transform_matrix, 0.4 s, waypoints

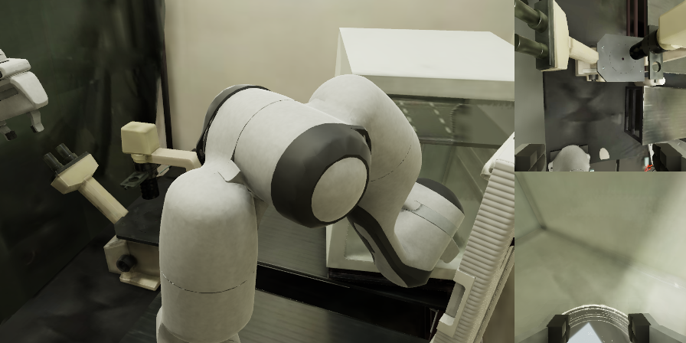R 499 -567 275, 54 -44 -72, -68 -73 -7, 43. L 302 301 482, 0 -35 -94, 0 -94 35, 78. Camera -312 -458 847, 82 29 -49, 33 -94 0
right matrix: 0.490 -0.683 0.542 0.499 -0.527 -0.727 -0.440 -0.567 0.695 -0.070 -0.716 0.275; gripper: 0.043
left matrix: 1.000 0.001 0.001 0.302 0.001 -0.938 -0.347 0.301 0.000 0.347 -0.938 0.482; gripper: 0.078

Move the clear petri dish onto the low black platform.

right matrix: 0.495 -0.661 0.564 0.517 -0.482 -0.749 -0.454 -0.569 0.723 -0.047 -0.690 0.284
left matrix: 1.000 0.001 0.000 0.302 0.001 -0.937 -0.349 0.301 -0.001 0.349 -0.937 0.483
